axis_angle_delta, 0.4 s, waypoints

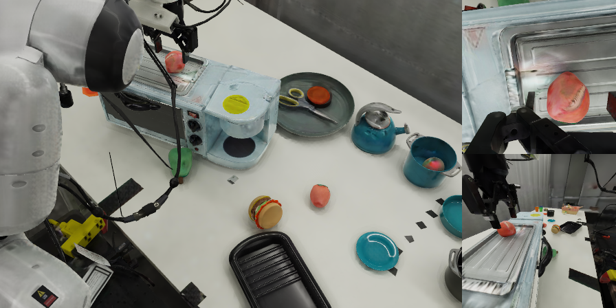R 574 342 247, -3 -1 -100, -26 97 0, 77. Camera 29 -393 982, 45 44 -78, 70 -72 0

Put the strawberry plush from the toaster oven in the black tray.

position: 0.7 0.1 -2.6; rotation: 0.39 -0.85 -0.35 1.5
